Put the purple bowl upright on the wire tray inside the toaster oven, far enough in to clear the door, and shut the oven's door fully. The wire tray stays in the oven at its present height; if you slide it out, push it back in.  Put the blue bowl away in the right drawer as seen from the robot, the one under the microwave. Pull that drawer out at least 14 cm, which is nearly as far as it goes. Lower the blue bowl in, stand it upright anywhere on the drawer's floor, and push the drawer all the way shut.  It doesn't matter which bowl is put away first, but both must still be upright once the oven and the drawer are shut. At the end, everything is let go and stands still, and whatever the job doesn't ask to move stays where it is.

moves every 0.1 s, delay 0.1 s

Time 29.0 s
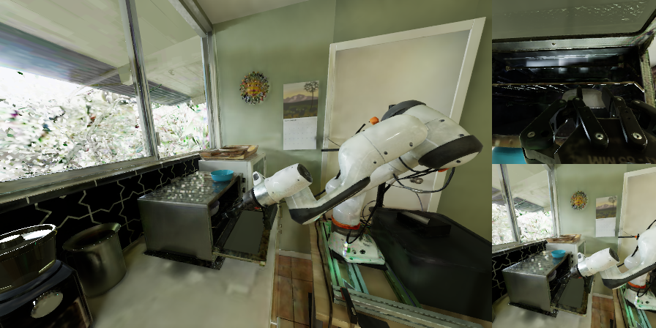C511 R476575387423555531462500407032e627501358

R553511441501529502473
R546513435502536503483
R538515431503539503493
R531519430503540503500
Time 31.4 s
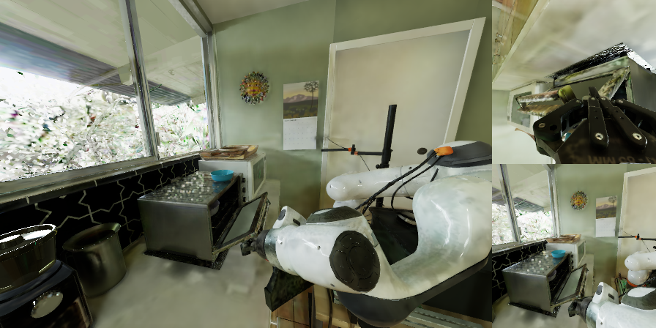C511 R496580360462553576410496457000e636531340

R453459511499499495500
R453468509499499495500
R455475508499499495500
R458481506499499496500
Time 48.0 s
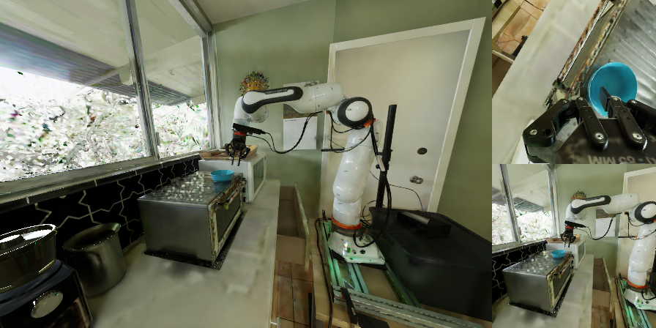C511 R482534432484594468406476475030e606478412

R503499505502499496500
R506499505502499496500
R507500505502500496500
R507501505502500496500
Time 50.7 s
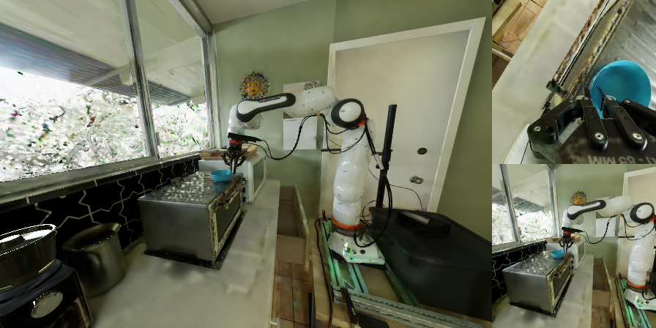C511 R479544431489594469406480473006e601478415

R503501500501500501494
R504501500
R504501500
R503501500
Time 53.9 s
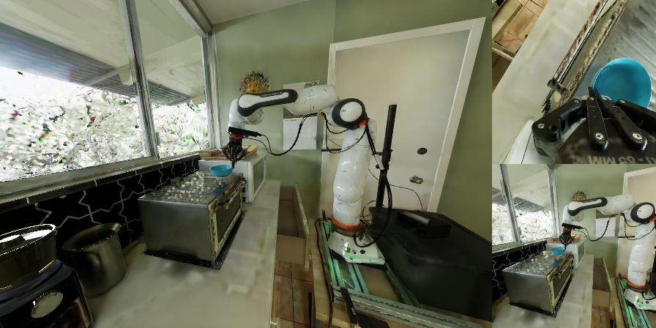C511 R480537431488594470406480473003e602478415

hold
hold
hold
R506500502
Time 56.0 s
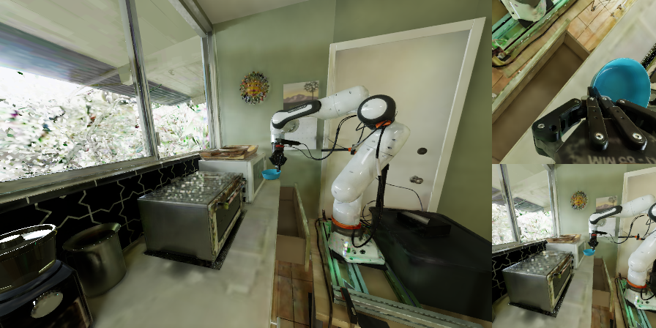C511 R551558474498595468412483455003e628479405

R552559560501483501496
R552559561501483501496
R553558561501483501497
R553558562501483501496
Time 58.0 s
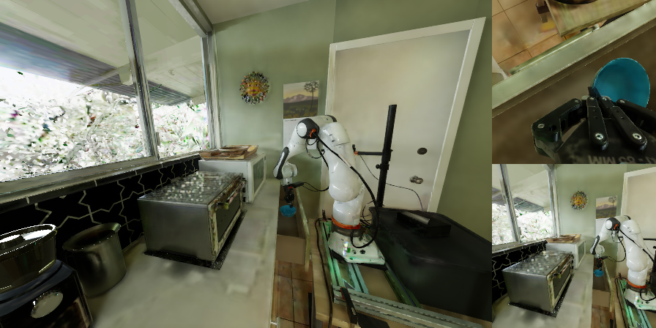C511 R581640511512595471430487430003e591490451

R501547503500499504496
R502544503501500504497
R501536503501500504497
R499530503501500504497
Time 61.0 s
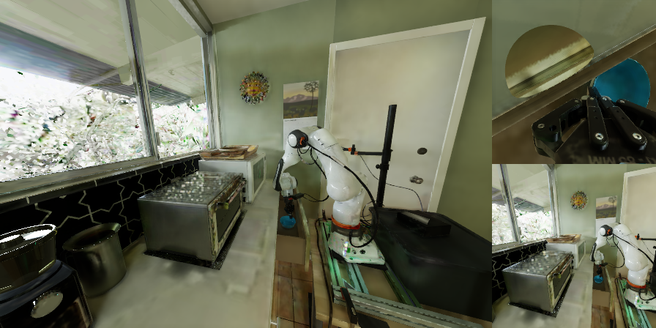C511 R582661512509595470431485429003e584502464

R500499501501501500517
R500499501500501500516
R500499501500501500506
hold
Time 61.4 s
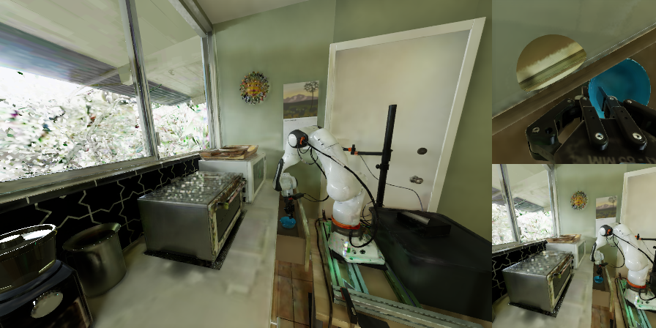C511 R582661512509595471431485429020e584502464

hold
hold
hold
hold
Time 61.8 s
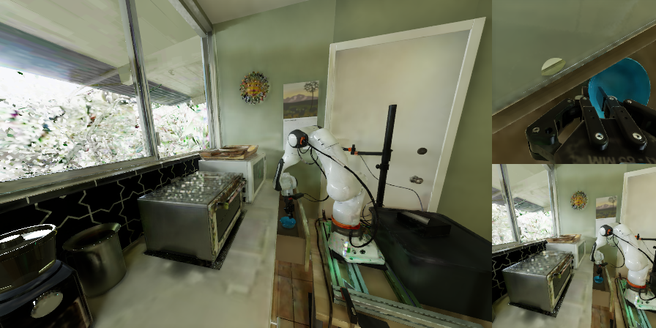C511 R582661512509595471431485429020e584502463

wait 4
R500494500
R500488501
R500475503
R500462503
R499447505
R498435506
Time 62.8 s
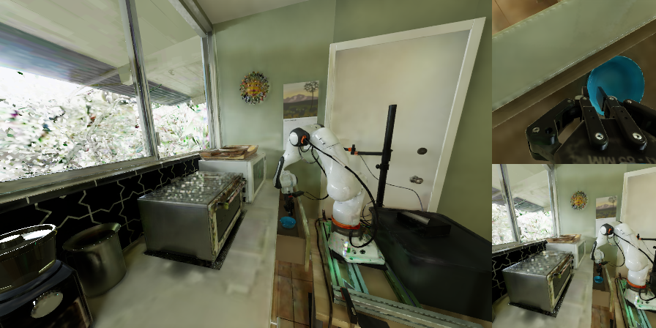C511 R581654514508595471430485430020e587498459

R501425507500498499480
R504420508500498499480
R509420509500498500482
R513422511501498501493
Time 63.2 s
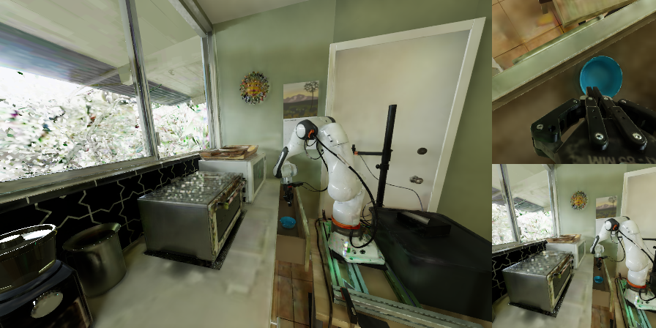C511 R581632517507595471431484430000e595489450

R526439509503495509500
R537455507506491517500
R551476503508487526500
R560491498510484534500
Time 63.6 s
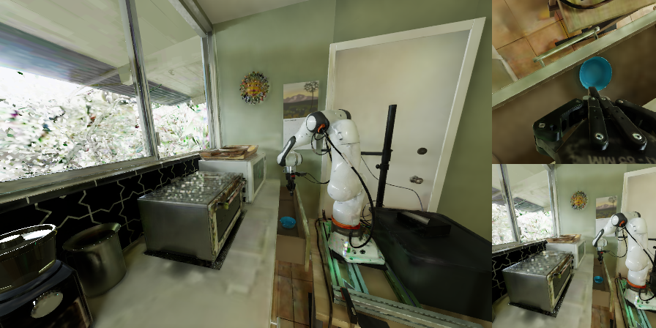C511 R586617520498597474435479427000e604483442

R560500497511483537500
R544503498511487527500
R543505500512486528500
R530515502510487524500
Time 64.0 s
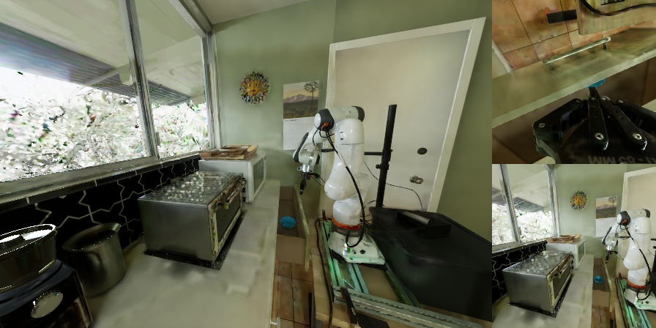C511 R603616519469593480454467418000e612481439

R525526504509487523500
R516544506506490514500
R507556509503492507500
R499552510501494502500
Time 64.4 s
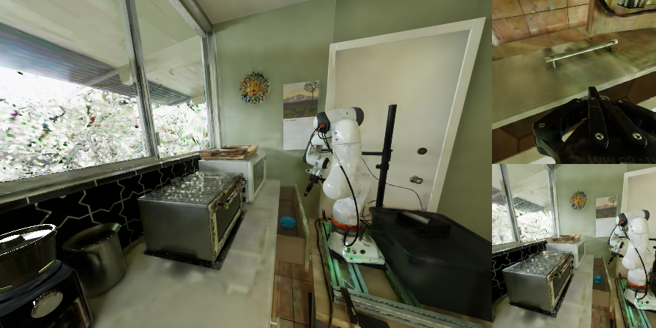C511 R609622518449585485468465412000e613484446

R497544511500495499500
R500530512501496498500
R504518512502497498500
R506509511502498499500
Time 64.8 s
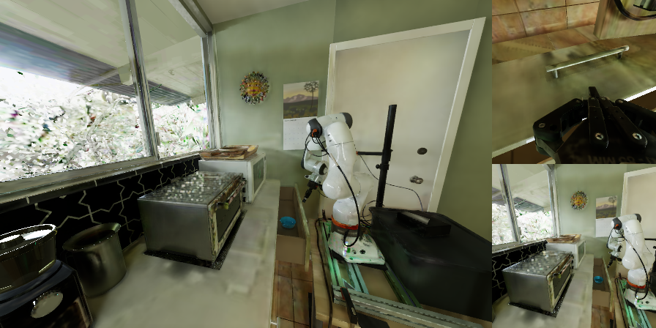C511 R607631518449584482471463412000e609488454

R507506510503498499500
R507505508502498499500
R506506506
R504506504
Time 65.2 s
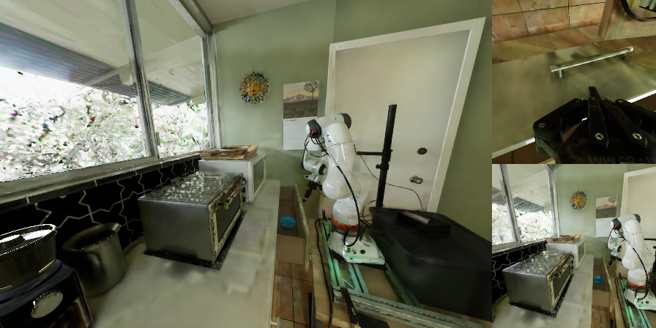C511 R608632520450585483472465411000e609489456

R502505502
R500503501
hold
hold
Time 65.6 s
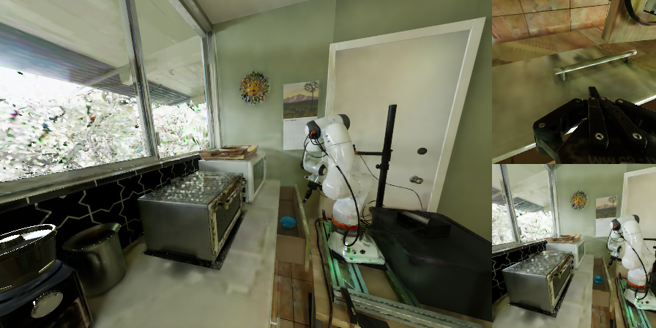C511 R609634521450585482472465410000e609490457

R500498500
R500498499
R500498499
R500498499
R500498499
R499498499
R499498499
R499498499
R499498499
R499498499
R499498499
R499498499
hold
R500500498
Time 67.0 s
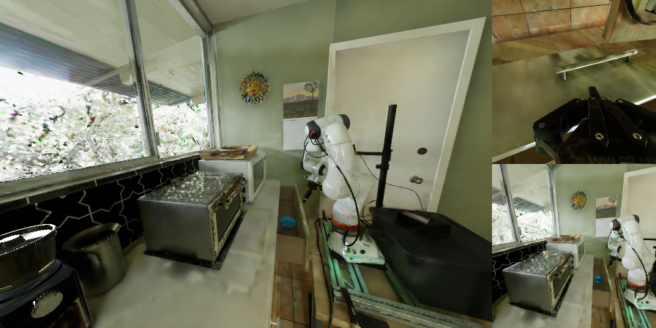C511 R608633521450585483473466410000e609490457

R500500498
R500500498
hold
hold
hold
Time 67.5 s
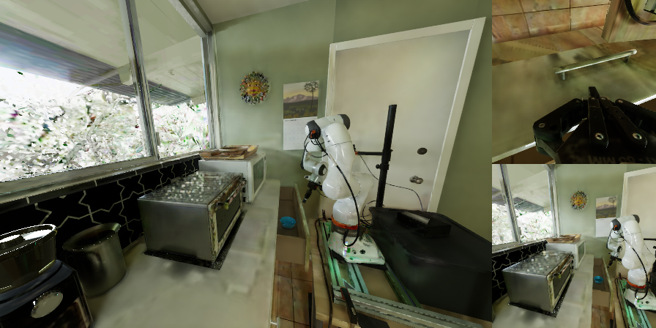C511 R608633521450585482473465410000e609490457

R497500500
R493500501
R488501502
R484501502
R479501504
R476502505
R468502508
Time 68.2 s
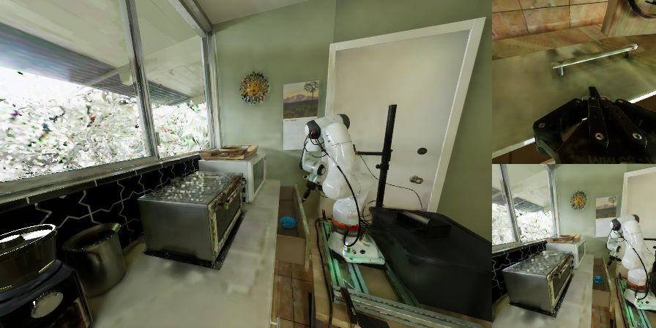C511 R605633521450585482473465410000e608490457

R457501511
R443501514
R433501517
R426501518
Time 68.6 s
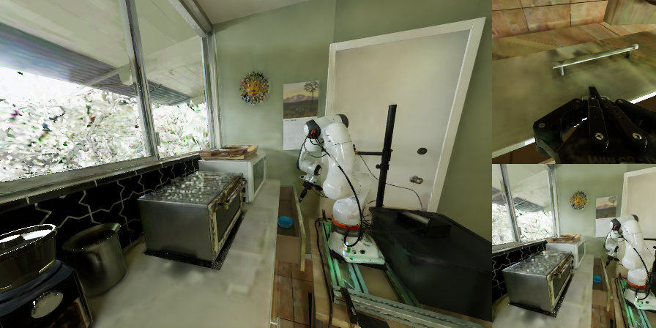C511 R596633523451585483472466410000e606490456

R424501519
R428501518
R434502517
R447504516
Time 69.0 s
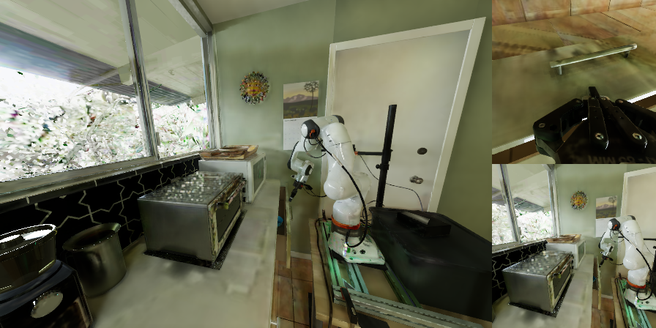C511 R580632526451585483472466410000e602490456

R459506515
R471508513
R479510512
R485510511
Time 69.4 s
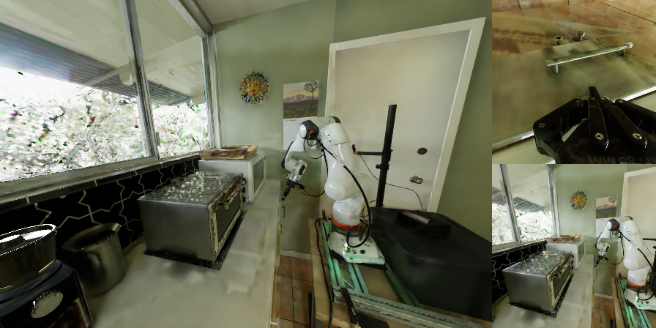C511 R567631529450585483473465410000e598491456

R486510510
R486510510
R484510510
R482510511
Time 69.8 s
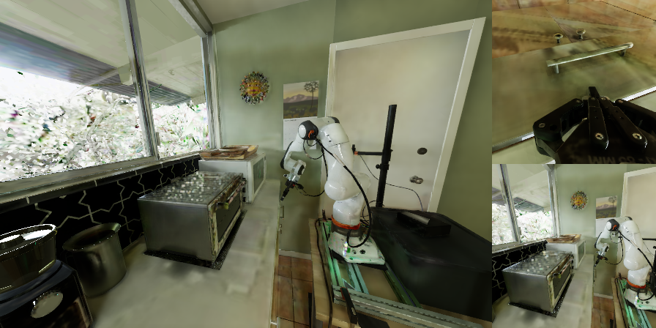C511 R566631529450585483473465410000e598491456

R481510511
R482510511
R484510510
R487510509
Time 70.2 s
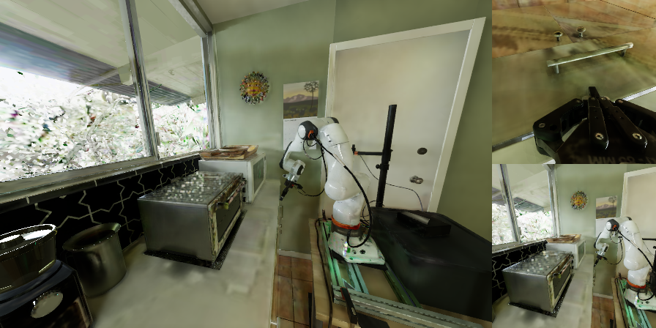C511 R564631530450585482473465410000e597492456

R488510509
R490509508
R490509508
R490509508
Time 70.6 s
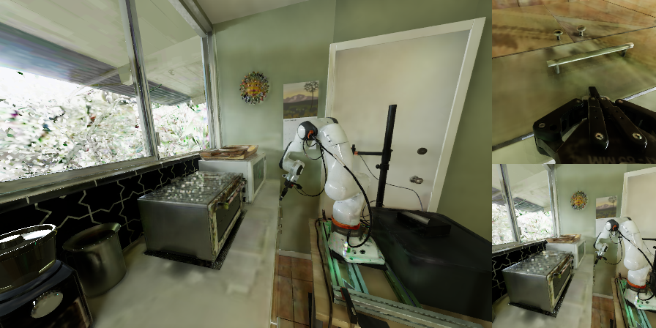C511 R564632530450585483472465410000e597492457

R491508507
R491506506
R491504505
R491502504
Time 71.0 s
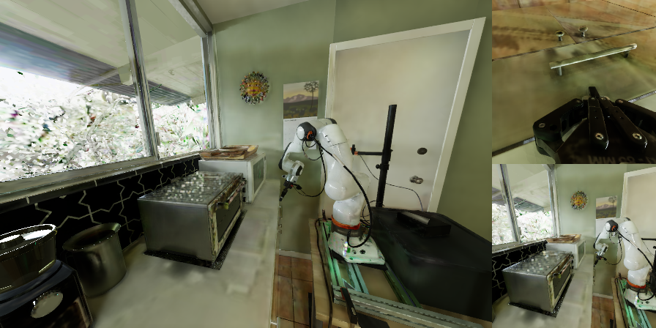C511 R564633531450585483472465411000e596493458

R491502504
R491502504
R496501502
R500500501
R513494498500499500540
R525487495500499500540
R535472492500499500540
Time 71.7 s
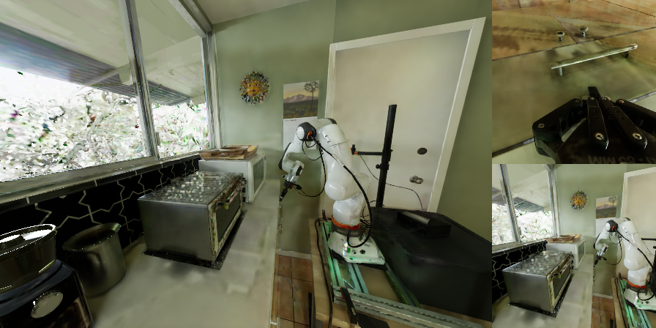C511 R565633532450585483471466411012e597492457

R542457487500499500540
R541447482499498501540
R538443478499499501540
R529453477499499501540
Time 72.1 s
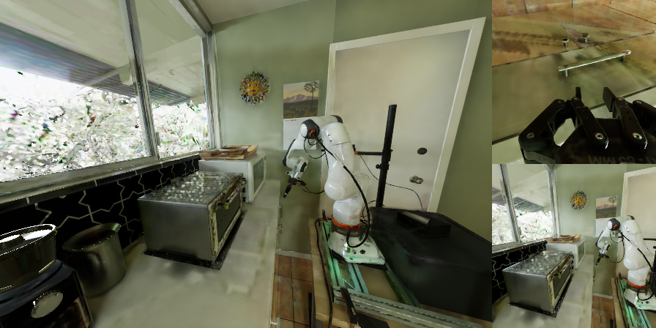C511 R575622533451586485471467410050e601488453

R522465477498499501538
R515480479498498501528
R511491481497498500519
R509497483497498499509
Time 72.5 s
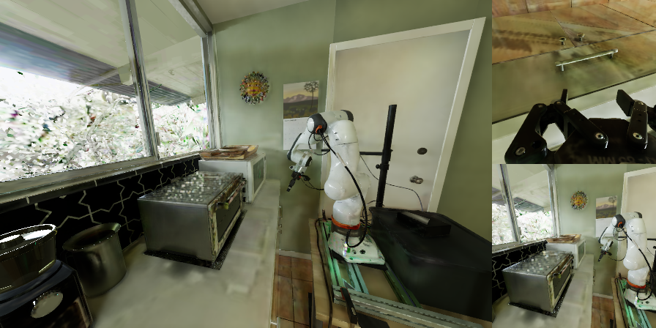C511 R579614531449585486471468410088e606484446

R508499485497498499500
R508498486497498499500
R507498487497498499500
R507497489
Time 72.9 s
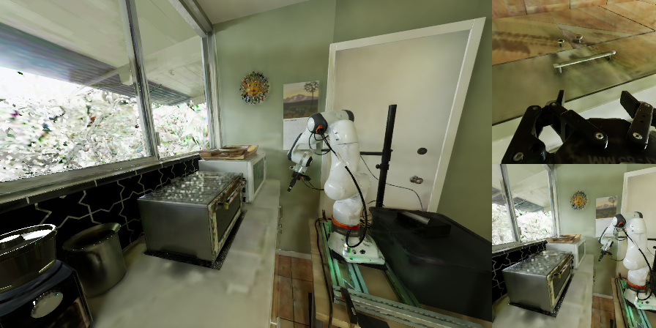C511 R579614529450585484471466410088e607484445

R505496493
R503497496
R501498499
hold
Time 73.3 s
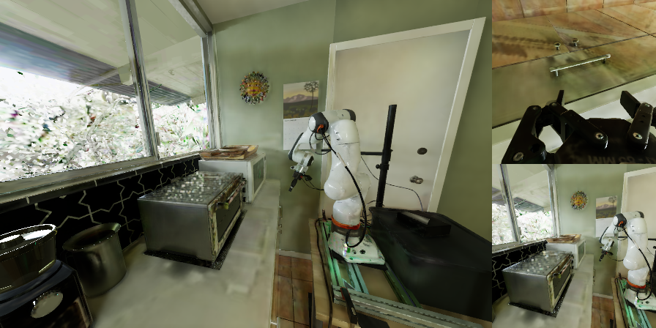C511 R581613527451585483472465410088e608484444

hold
hold
hold
hold
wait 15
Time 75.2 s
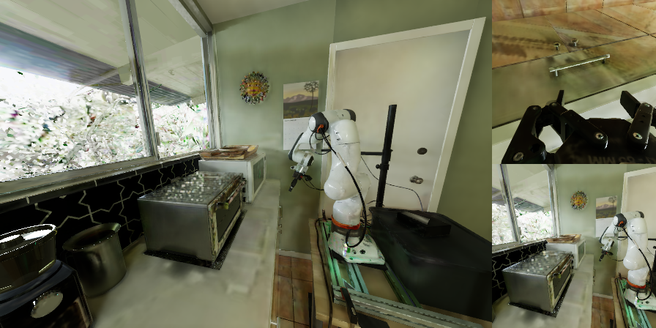C511 R581614527451585482472465410088e608483444

hold
hold
hold
hold
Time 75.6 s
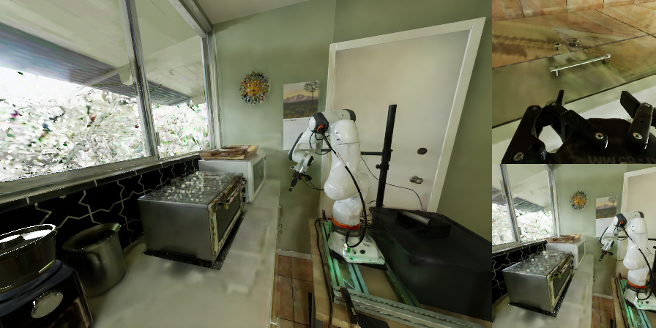C511 R581614527451585482472465410088e608484445

hold
hold
hold
hold
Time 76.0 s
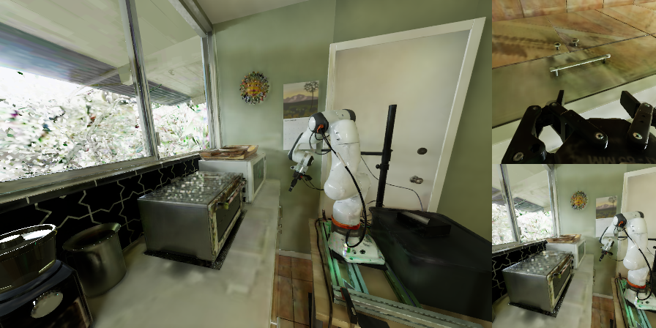C511 R581614527451585482472465410088e608484445

done
